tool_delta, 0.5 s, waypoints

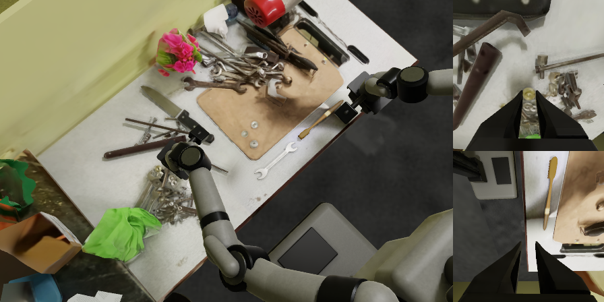R 363 1116 454, 0 100 0, -66 0 75, 24. L -131 1222 306, 0 100 1, 78 1 -62, 24. Camera 1238, 0 96 28, 100 0 0

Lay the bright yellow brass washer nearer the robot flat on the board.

R500500500500500500501 L511506468500499500495
